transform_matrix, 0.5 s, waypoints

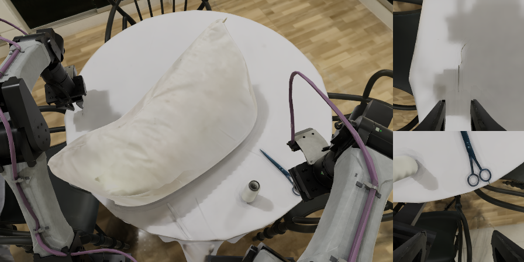R 181 -308 175, 9 -1 -100, 37 -93 4, 57. L 437 300 49, -1 0 -100, 33 -94 0, 21. Camera 1 -67 771, 45 1 -89, 2 -100 0
right matrix: 0.927 0.366 0.087 0.181 0.368 -0.930 -0.008 -0.308 0.078 0.039 -0.996 0.175; gripper: 0.057
left matrix: 0.943 0.332 -0.009 0.437 0.332 -0.943 -0.003 0.300 -0.010 0.000 -1.000 0.049; gripper: 0.021

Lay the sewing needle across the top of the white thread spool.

right matrix: 0.992 -0.046 0.116 0.179 -0.043 -0.999 -0.030 -0.368 0.117 0.024 -0.993 0.189; gripper: 0.058
left matrix: 0.943 0.331 -0.010 0.437 0.331 -0.943 -0.003 0.300 -0.010 0.000 -1.000 0.049; gripper: 0.020
